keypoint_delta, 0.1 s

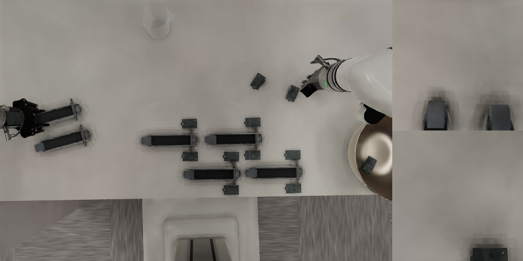R 291 686 147, 7 98 17, -66 17 -73, 12. L -391 687 50, 13 99 5, -27 -1 96, 30. Camera 720, 0 100 3, 100 0 0

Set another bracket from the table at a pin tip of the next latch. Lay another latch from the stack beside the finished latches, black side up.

R489478490498500497505498504 L524478484509500469492499527
